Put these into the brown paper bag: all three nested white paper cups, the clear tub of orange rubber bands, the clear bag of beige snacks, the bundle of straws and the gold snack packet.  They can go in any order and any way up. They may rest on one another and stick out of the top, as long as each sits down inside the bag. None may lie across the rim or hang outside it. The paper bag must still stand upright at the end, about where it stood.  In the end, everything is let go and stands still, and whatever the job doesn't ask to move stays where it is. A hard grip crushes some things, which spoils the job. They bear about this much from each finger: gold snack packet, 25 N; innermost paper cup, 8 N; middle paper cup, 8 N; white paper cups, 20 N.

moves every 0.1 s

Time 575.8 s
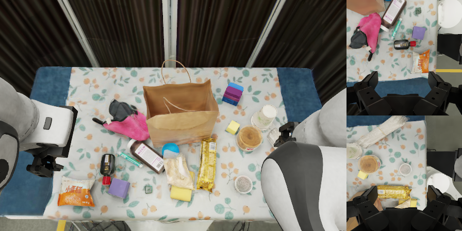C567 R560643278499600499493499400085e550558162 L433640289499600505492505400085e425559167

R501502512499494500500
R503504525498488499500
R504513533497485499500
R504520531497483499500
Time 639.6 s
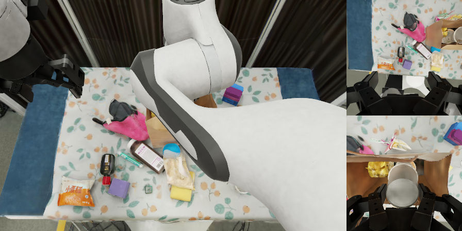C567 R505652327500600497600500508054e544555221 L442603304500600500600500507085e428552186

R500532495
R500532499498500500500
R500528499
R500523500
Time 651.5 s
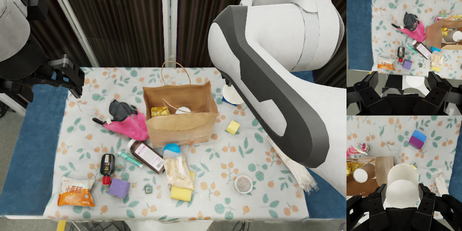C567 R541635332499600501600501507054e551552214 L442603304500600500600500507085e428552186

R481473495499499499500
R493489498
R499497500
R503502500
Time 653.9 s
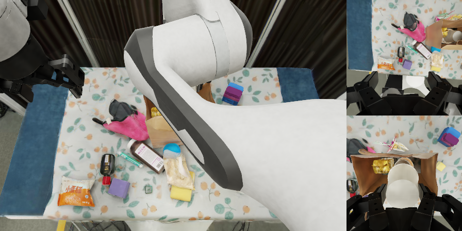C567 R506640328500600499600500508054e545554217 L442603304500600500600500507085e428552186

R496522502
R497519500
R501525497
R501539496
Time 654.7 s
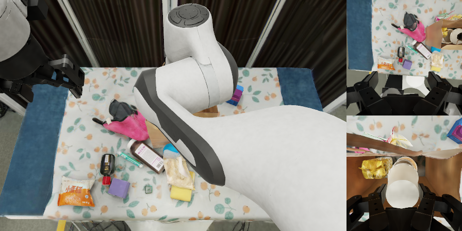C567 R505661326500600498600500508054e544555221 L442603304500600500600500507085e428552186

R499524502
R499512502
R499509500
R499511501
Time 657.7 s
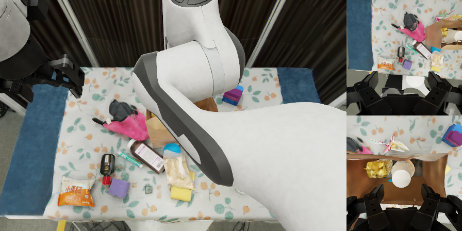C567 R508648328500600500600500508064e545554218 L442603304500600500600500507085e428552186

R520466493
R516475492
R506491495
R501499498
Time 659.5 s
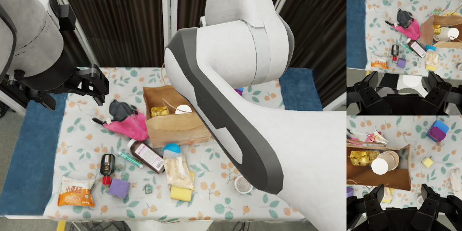C567 R525640324501600495599500513064e548552212 L454607301500600500600500509085e429553184

R534506496495496498500 L526526492
R523503499497498499500 L518516496
R519506499497498499500 L512517496501498500500
R522510498496496498500 L512523495
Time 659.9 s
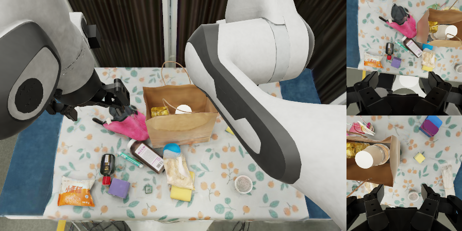C567 R535643323503599490598499518064e550552213 L461615298500600500599500511085e429553183

R533513498496496498500 L518533493
R523509500497497499500 L513521496
R518510499497497499500 L511518497500498500500
R520514498496497498500 L514522496
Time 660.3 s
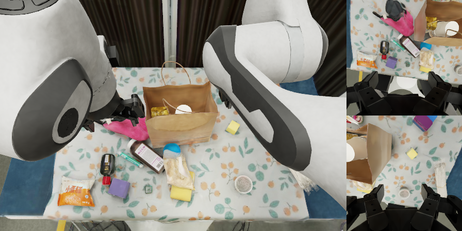C567 R545647321505599485597499522064e551553215 L467625296500600500599500513085e430553182

R530519499496497498500 L520533495500499500500
R521512500498497499500 L513522497
R516513500498497499500 L511518497501499500500
R518517498496496498500 L514522496501498500500
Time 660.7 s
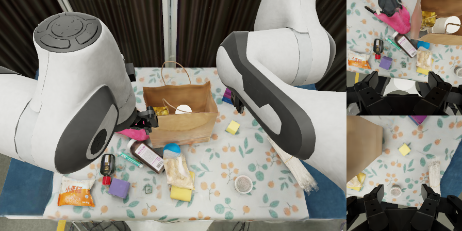C567 R554654320507598481596498527064e552554218 L473635295500600500599500514085e431553184

R527525499495496498500 L520533494
R519516501497498499500 L513522497
R516513501498498499500 L511518498500499500500
R518515499497496498500 L514522496
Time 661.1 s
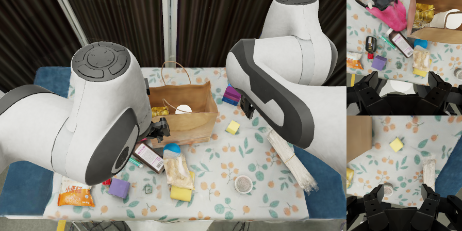C567 R562661320509597476595499531064e553555223 L479645293500600500599500516085e432553186

R525524498496496498500 L520533494500499500500
R518519501498498499500 L514522497
R516515500498498499500 L511518498500499499500
R519516499496496498500 L514522496500498500500
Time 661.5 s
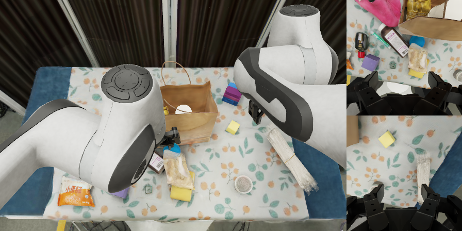C567 R570669319512595473593499535064e555557228 L485655291500600500598500517085e434552190

R525524498495496498500 L520533494
R517518501497498499500 L514522497
R516514501498498499500 L511518498501499500500
R519515499497496499500 L513522497
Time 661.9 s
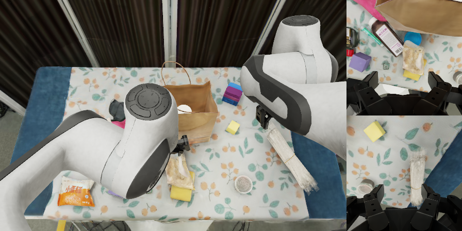C567 R578677318514594468592500540064e556560233 L491666289500600500598500519085e436551197

R526524499496496498500 L519533494500499500500
R518518502497498499500 L513522498
R512516502498498499500 L508519500
R510517500498498499500 L508521499501499501500
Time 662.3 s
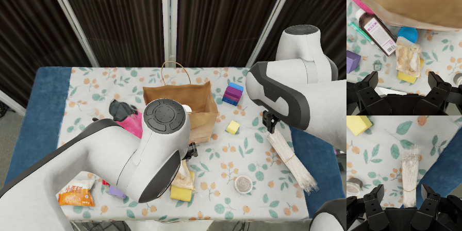C567 R585685317516592465590500543064e558563238 L497676287500600500598500520085e438551205

R513523499498498499500 L510528497
R512521501 L508523499
R508511502499499499500 L504512501
R504507501 L502509500
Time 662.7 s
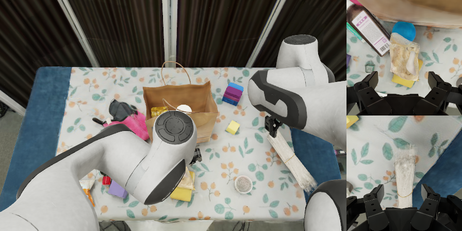C567 R589692317517592464590501544064e560566242 L500684286500600500598500521085e440552213

R501509501 L501510500
R501509501 L500511501
R502508501 L501509501
R502506501 L501507501
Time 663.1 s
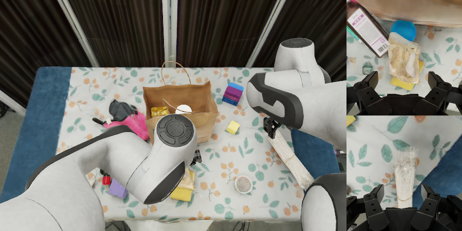C567 R589695317518591464590501545064e560567244 L500688286500600500598500521085e441552216

R502507501 L501506500
R502507501 L500507500
R502506501 L500506500
R502503501 L500504501
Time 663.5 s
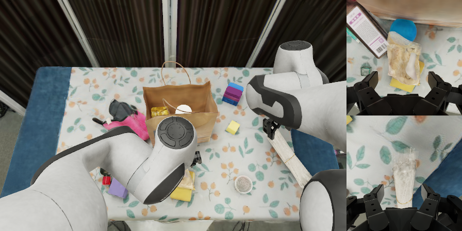C567 R589697317518591464590501545064e560568245 L500690286500600500598500521085e441553218

hold
hold
hold
hold
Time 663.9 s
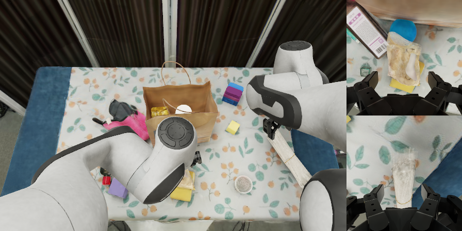C567 R589698317518591464590500545064e560568245 L500691286500600500598500521085e441553219

hold
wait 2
L500512499
L501522498
L501520499
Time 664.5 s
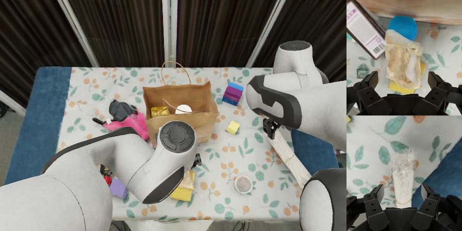C567 R589698317518591464590500545064e560568246 L501696285500600499598500521085e442554224

L500514501
L499510501
L500514499
L500513500
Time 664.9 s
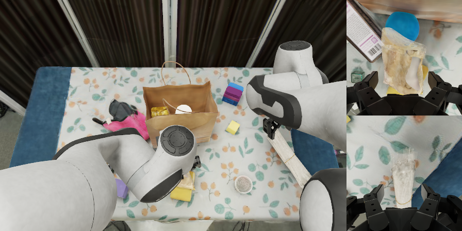C567 R589698317518591464590500545064e560568246 L501702285500600500598500521085e443556230

L499505501
L500503500
L501505500
L500508500
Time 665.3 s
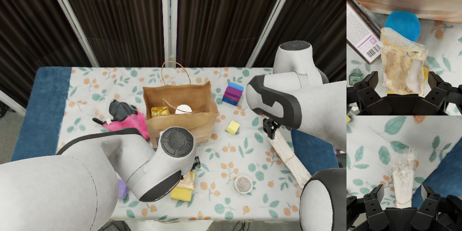C567 R589698317518591464590500545064e560568246 L501704286500600500598500521085e443557232

L500508501
L500507500
L500504500
L500502500500500500460
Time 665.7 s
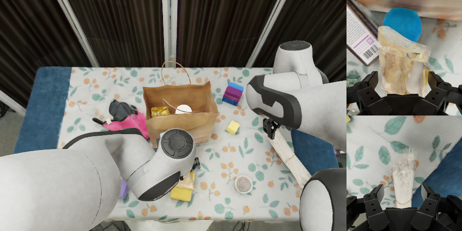C567 R589698317518591464590500545064e560568246 L501706285500600500598500521083e443558235

L500500501500500500460
L500499501500500500460
L499500500500500500460
L499500500500500500468
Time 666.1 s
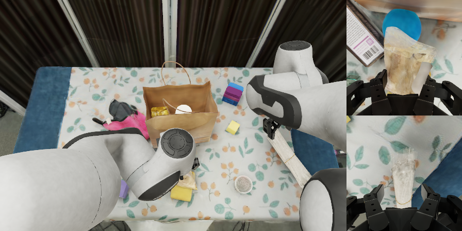C567 R589698317518591464590500545064e560568246 L501706286500600500598500521049e443558235

L499500500500500500478
L499500500500500500485
L499500500500500500485
L499500499500500500485
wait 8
L500481501
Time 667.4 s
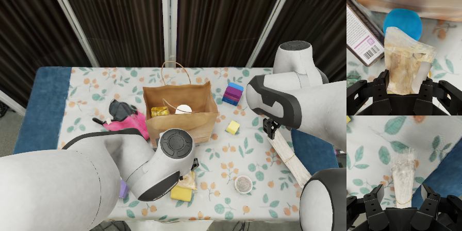C567 R589698317518591464590500545064e560568246 L500705286500600500598500521045e443557232

L500462502501500501490
L498444507505500504490
L496442510507500506490
L495445515510499508490
